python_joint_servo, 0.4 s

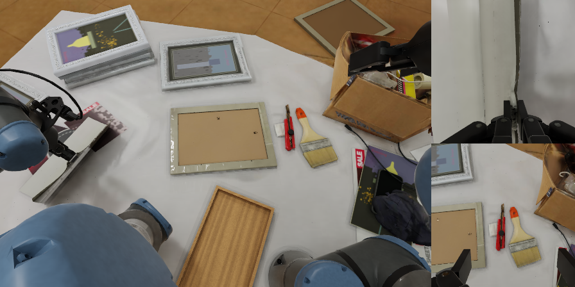R joints -72 -53 -113 -76 82 15, 374 -309 409, 48 0 -88, 1 -100 0, 88. L joints -42 -73 -136 -61 90 75, 311 402 114, -1 0 -100, -47 -88 0, 9. Camera 81 -27 719, 42 1 -91, 2 -100 0
right.servo_j([-1.254, -0.930, -1.970, -1.324, 1.423, 0.258])
right.gripper.move(0.088)
left.servo_j([-0.731, -1.277, -2.365, -1.067, 1.573, 1.314])
left.gripper.move(0.009)

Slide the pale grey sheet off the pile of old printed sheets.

left.servo_j([-0.688, -1.415, -2.222, -1.073, 1.574, 1.358])
left.gripper.move(0.000)
